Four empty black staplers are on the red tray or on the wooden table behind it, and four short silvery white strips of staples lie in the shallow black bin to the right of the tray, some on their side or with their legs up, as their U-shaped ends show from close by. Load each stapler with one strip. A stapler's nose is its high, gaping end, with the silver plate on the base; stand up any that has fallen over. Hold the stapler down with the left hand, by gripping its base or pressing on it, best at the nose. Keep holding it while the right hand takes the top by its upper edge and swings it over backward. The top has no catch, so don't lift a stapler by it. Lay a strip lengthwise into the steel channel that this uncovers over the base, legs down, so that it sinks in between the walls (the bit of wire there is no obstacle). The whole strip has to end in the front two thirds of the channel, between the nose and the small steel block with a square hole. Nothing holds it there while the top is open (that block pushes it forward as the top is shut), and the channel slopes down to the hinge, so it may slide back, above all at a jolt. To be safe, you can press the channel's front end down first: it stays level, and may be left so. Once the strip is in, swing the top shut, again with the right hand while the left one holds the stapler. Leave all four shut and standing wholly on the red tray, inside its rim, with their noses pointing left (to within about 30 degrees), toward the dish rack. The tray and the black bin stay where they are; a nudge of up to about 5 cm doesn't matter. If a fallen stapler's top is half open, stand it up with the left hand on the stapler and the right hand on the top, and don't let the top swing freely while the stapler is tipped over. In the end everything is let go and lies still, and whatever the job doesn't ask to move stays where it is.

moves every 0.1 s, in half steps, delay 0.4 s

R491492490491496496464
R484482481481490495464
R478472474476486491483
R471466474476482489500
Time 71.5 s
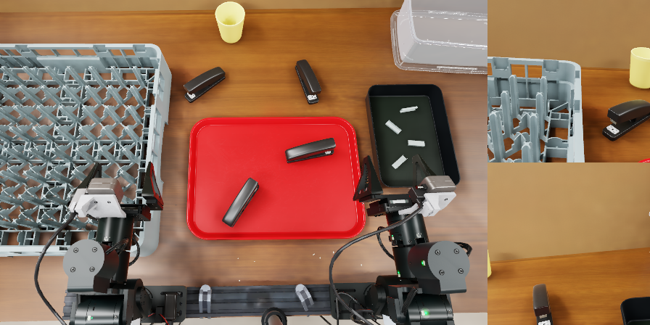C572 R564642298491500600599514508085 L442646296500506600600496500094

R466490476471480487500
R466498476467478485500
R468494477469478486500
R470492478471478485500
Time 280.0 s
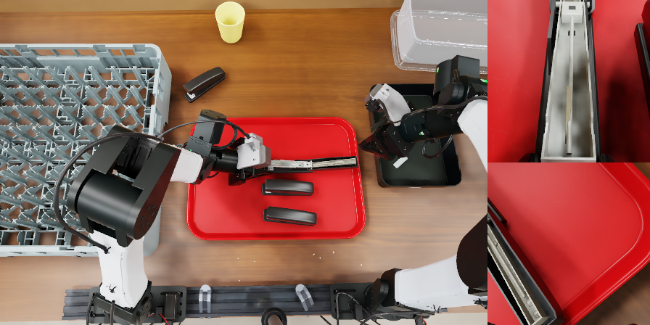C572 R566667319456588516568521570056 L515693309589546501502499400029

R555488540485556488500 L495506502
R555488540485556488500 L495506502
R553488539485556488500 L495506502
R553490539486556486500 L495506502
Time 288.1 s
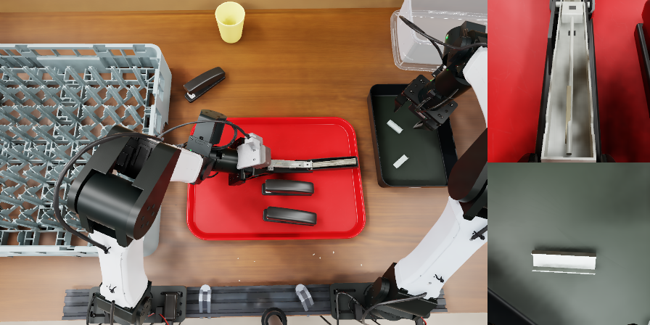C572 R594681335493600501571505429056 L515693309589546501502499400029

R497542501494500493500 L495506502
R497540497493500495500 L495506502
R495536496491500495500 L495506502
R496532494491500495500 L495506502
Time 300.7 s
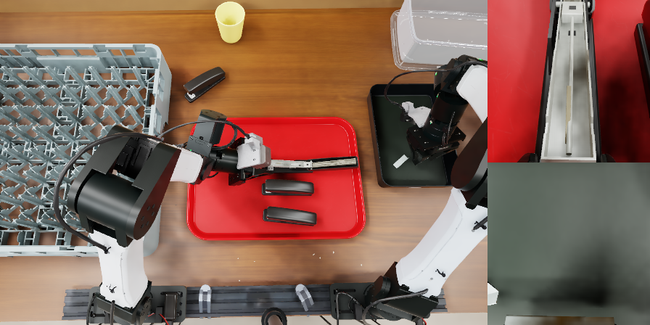C572 R606689315509595472597498525039 L515693309589546501502499400029

R490460526549518501500 L495506502
R489466528549518501500 L495506502
R490470526546520502500 L495506502
R490476526546520502500 L495506502
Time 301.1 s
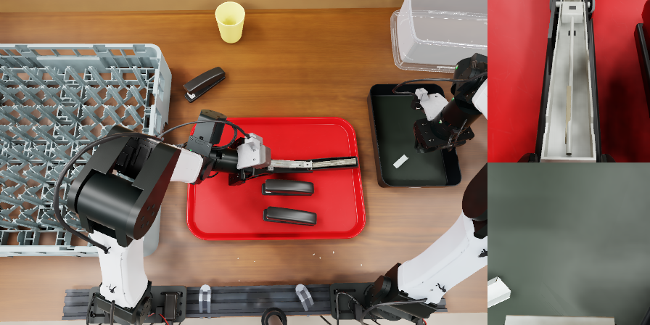C572 R605684320507600498598493517039 L515693309589546501502499400029

R489478528548520503500 L495506502
R488484525545520504500 L495506502
R487488523545520506500 L495506502
R488494519541520505500 L495506502
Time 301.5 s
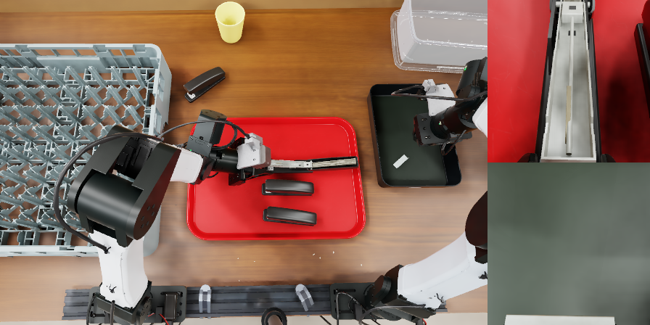C572 R603683329508596529599490507039 L515693309589546501502499400029

R488496515538518506500 L495506502
R489498511537516505500 L495506502
R489498511537516505500 L495506502
R488502508535514505500 L495506502
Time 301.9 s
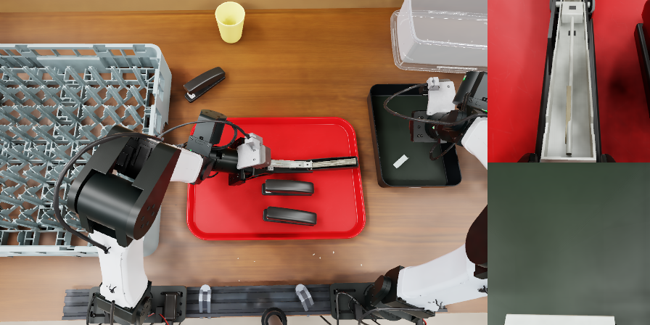C572 R603684334510587549600490498039 L515693309589546501502499400029

R487508506530514505500 L495506502
R485520501525514507500 L495506502
R486530497522512508500 L495506502
R487534495521512508500 L495506502
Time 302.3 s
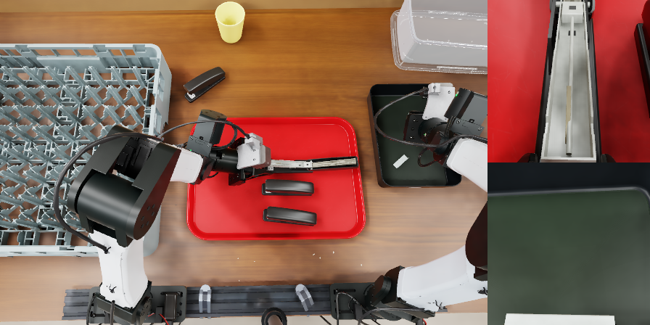C572 R603684339513573567599492489039 L515693309589546501502499400029

R489530496521512506500 L495506502
R488530493515510506500 L495506502
R491530490509510505500 L495506502
R495524490505510504500 L495506502
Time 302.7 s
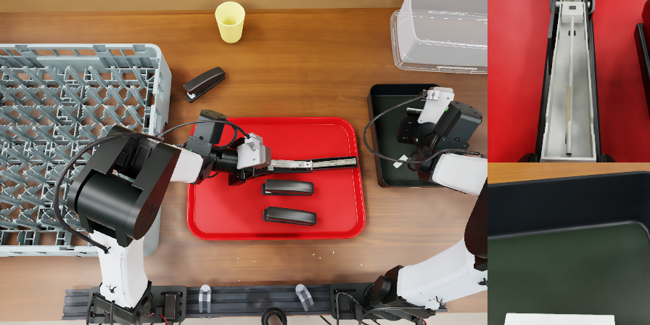C572 R602687342516559579598496483039 L515693309589546501502499400029

R497516490505508504500 L495506502
R500512489501508503500 L495506502
R500512489500508500500 L495506502
R500510489500506500500 L495506502
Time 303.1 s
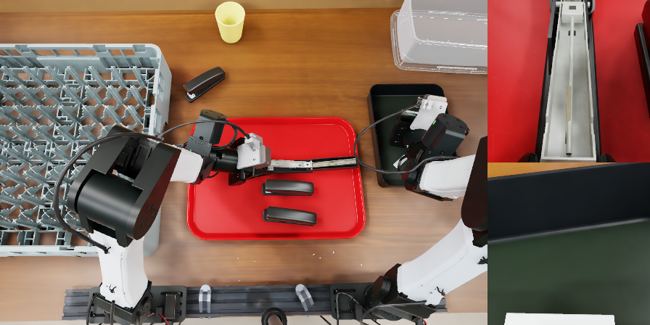C572 R600691343516553583598499481039 L515693309589546501502499400029

R500510489500506500500 L495506502
R500506489500506500500 L495506502
R500504489498506499500 L495506502
R501504487498506499500 L495506502
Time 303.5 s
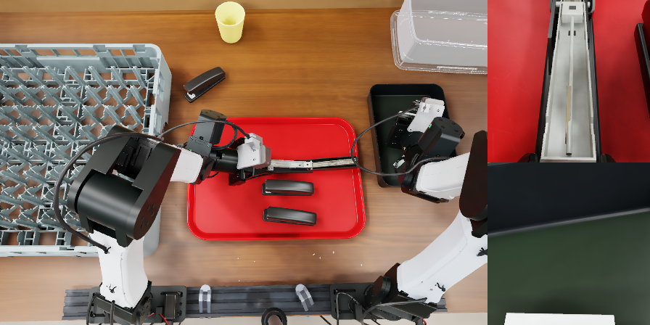C572 R600693343516552584598501480039 L515693309589546501502499400029

R501504487498506499500 L495506502
R501504487498506499500 L495506502
R500504489 L495506502
R499504491 L495506502
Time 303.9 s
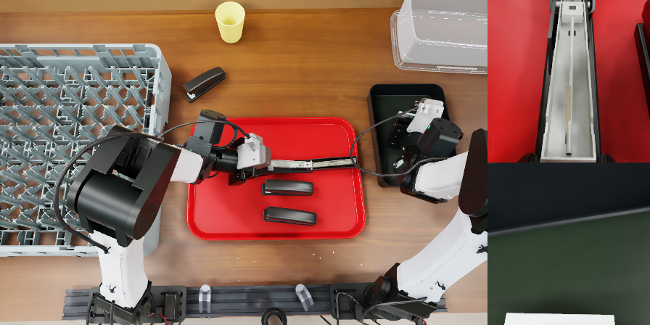C572 R600693343516551584598501480039 L515693309589546501502499400029

R501502492 L495506502
R500502494 L495506502
R500502494 L495506502
R501502496 L495506502
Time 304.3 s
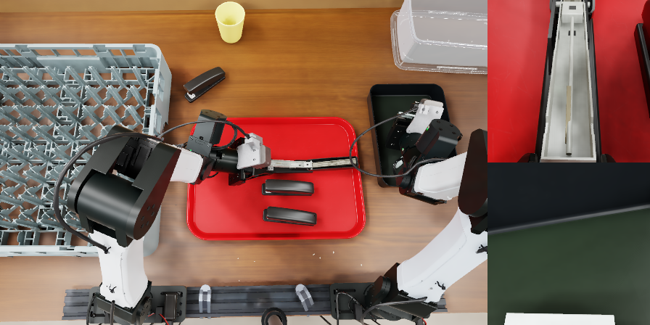C572 R600693342517551584598501479039 L515693309589546501502499400029

R501502496 L495506502
L495506502
L495506502
L495506502
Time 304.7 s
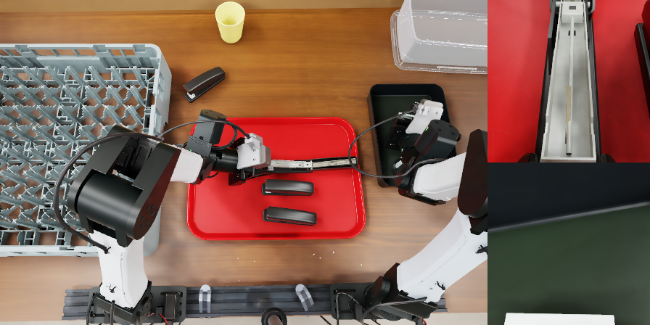C572 R600693342518551584598501478039 L515693309589546501502499400029

L495506502
R502502501503500499500 L495506502
R502506501507500498500 L495506502
R500508500507500498500 L495506502
R501508503 L495506502
R501508503 L495506502
R501508503 L495506502
R501508503500500500514 L495506502
R501508503500500500513 L495506502
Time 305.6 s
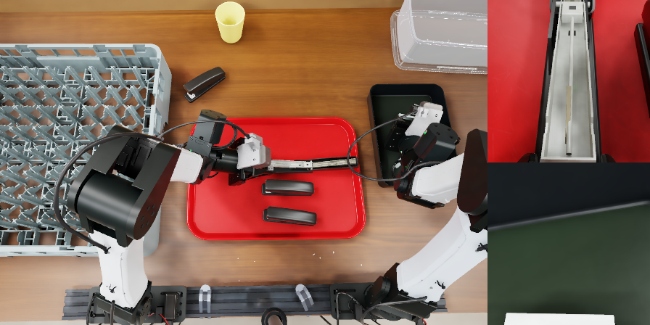C572 R600693341519549585598500478039 L515693309589546501502499400029

R499508502499500502507 L495506502
R497508501 L495506502
R497508501 L495506502
R497506501 L495506502
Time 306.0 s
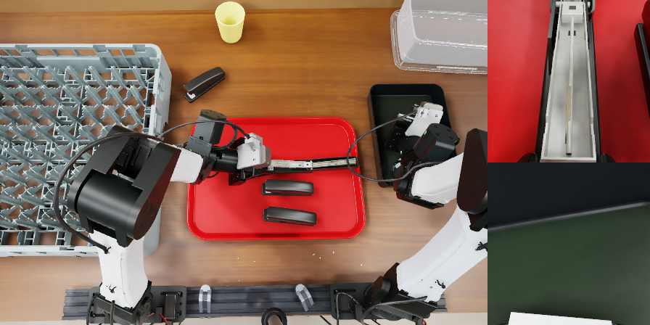C572 R601693341520548585597500477051 L515693309589546501502499400029

R499506502 L495506502
R499506502 L495506502
R501474513500498500500 L495506502
R504446523 L495506502
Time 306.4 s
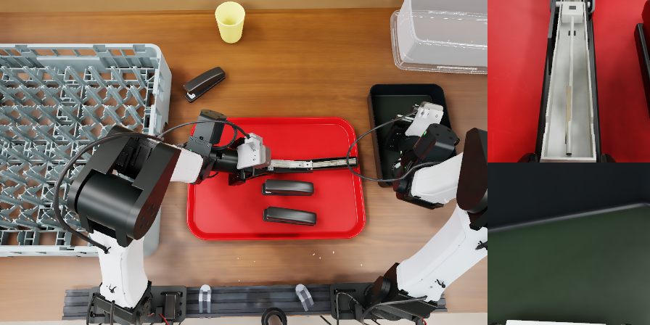C572 R601693342520548586597500477051 L515693309589546501502499400029

R506444524494498500500 L495506502
R506446524491498501500 L495506502
R506448524489500500500 L495506502
R506448524489500500500 L495506502
R506448524489500502500 L495506502
R505448526487500501500 L495506502
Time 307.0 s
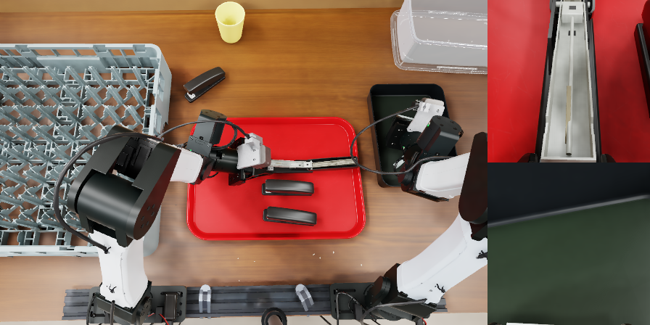C572 R600693342518559579597501478051 L515693309589546501502499400029

R505448527487500501500 L495506502
R506448528487500499500 L495506502
R506448528485500501500 L495506502
R508448531485500501500 L495506502
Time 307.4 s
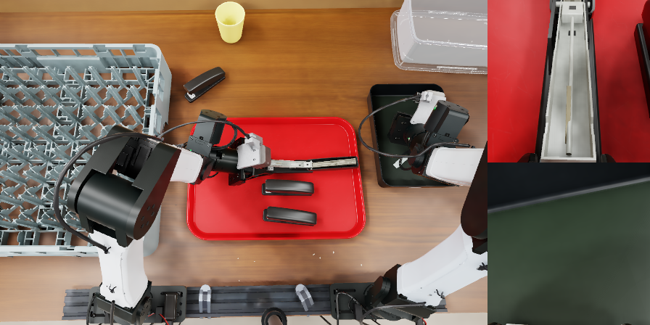C572 R600694342513574566598502478051 L515693309589546501502499400029

R510448536485500499500 L495506502
R510450540485500499500 L495506502
R510452540485498499500 L495506502
R512452541485498499500 L495506502
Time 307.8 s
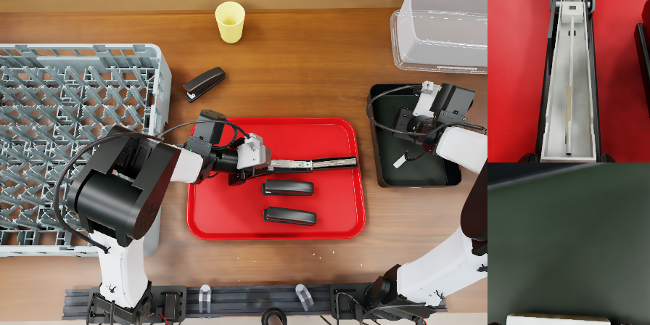C572 R600694340509586551597503478051 L515693309589546501502499400029

R512454541484498498500 L495506502
R510458540483498500500 L495506502
R508462531481498499500 L495506502
R507466522478498500500 L495506502
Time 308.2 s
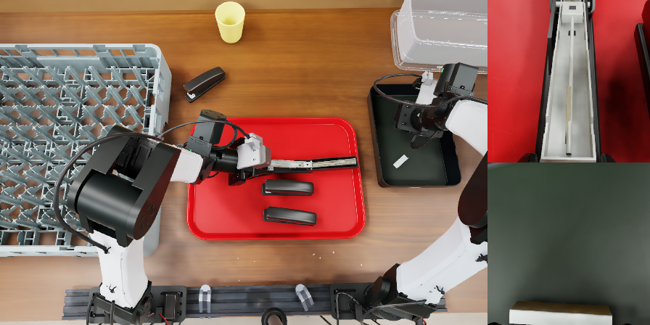C572 R600693340505595532597503477051 L515693309589546501502499400029

R506466519485498499500 L495506502
R507468522495498496500 L495506502
R506468519500498496500 L495506502
R504468517500498496500 L495506502
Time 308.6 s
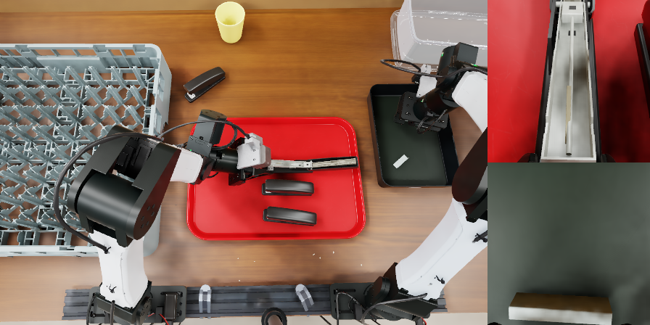C572 R599692338499600507597503477051 L515693309589546501502499400029

R504470517499500497500 L495506502
R504470519501500496500 L495506502
R506472524506498496500 L495506502
R506470528510500495500 L495506502
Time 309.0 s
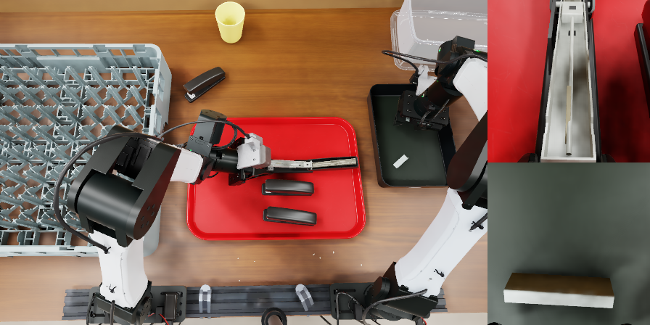C572 R599692336497600498597502477051 L515693309589546501502499400029

R508470531513500494500 L495506502
R506470528513500494500 L495506502
R506470528513500494500 L495506502
R506470528513500494500 L495506502
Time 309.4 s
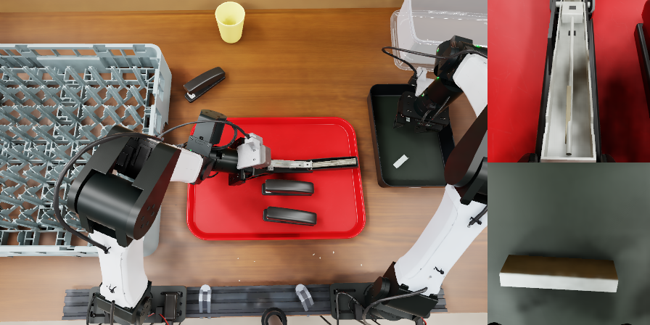C572 R599692335496600493597502477051 L515693309589546501502499400029

R505472526511500493500 L495506502
R504478517508500497500 L495506502
R503482510507500498500 L495506502
R504484506 L495506502
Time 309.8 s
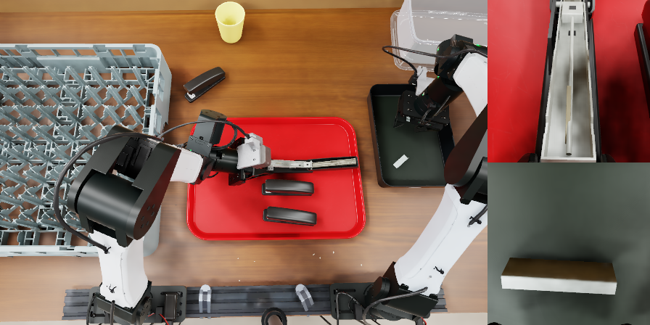C572 R599691336497600494597502477051 L515693309589546501502499400029

R502486505 L495506502
R502486505 L495506502
R503488503 L495506502
R501490503 L495506502
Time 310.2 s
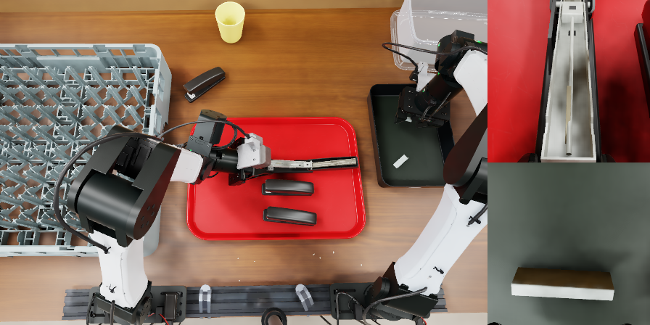C572 R599690337498600496597501477051 L515693309589546501502499400029

R502496501 L495506502
L495506502
R499504497 L495506502
R499504497 L495506502
R499504497 L495506502
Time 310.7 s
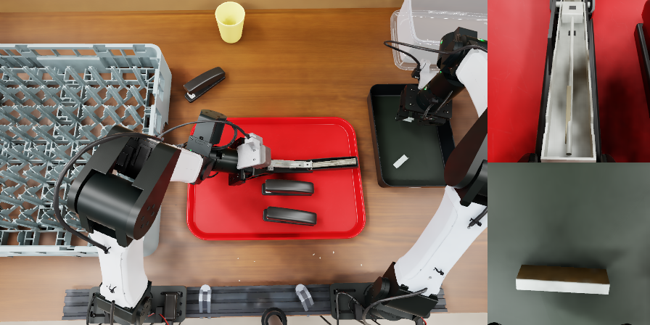C572 R599688338498600498597501477051 L515693309589546501502499400029

R499504497 L495506502
R499504497 L495506502
R499504497 L495506502
R499504497 L495506502
R499504497 L495506502
R502506505498502499505 L495506502
R503510514498504499505 L495506502
R506512519500506500500 L495506502
R507516522498508499500 L495506502
R505526510493510502500 L495506502
R502530505493510502500 L495506502
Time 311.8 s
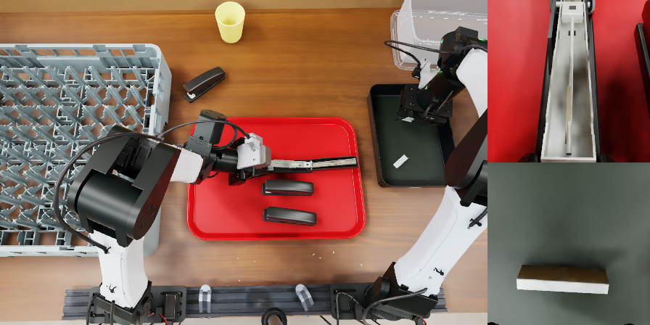C572 R599688339499600499597501477056 L515693309589546501502499400029

R500532500493508502500 L495506502
R500534500493506502500 L495506502
R501534498493504502500 L495506502
R499538497493504502500 L495506502
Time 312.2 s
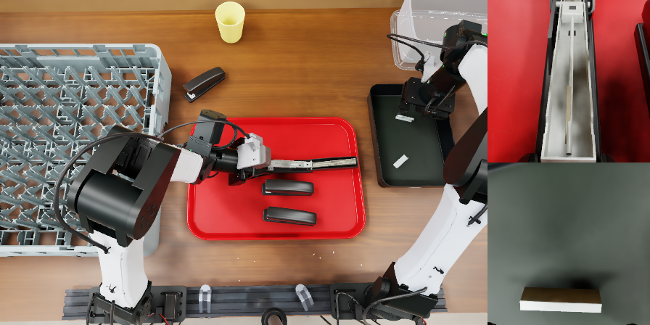C572 R600687342499600501597501474056 L515693309589546501502499400029

R501540498493502502500 L495506502
R499538497493502502500 L495506502
R498538493493502502500 L495506502
R498534493493502502500 L495506502
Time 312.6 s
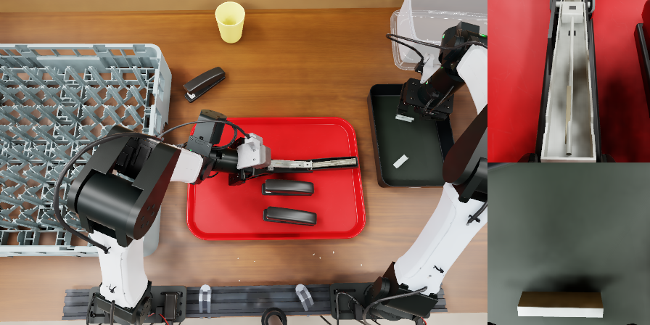C572 R600688342499600501596501473056 L515693309589546501502499400029

R497532490490502503500 L495506502
R496532488490502503500 L495506502
R496532488490502503500 L495506502
R497528490490502503500 L495506502
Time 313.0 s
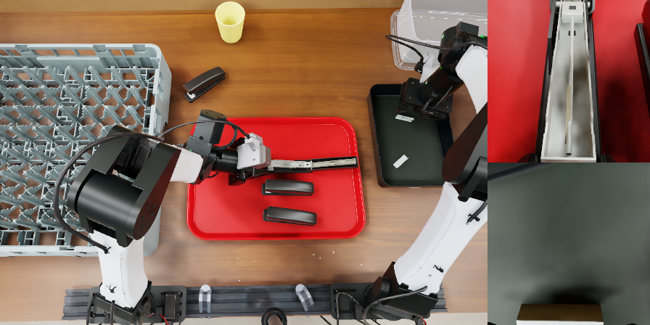C572 R601689343500600502596501473056 L515693309589546501502499400029

R498518493493502502500 L495506502
R500506500 L495506502
R501496503 L495506502
R502492505 L495506502
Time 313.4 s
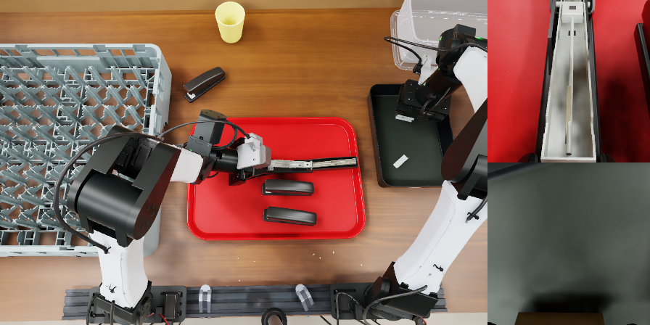C572 R600692342499600500596501472056 L515693309589546501502499400029

R502494505 L495506502
R502492505 L495506502
R502494505 L495506502
R501496503 L495506502
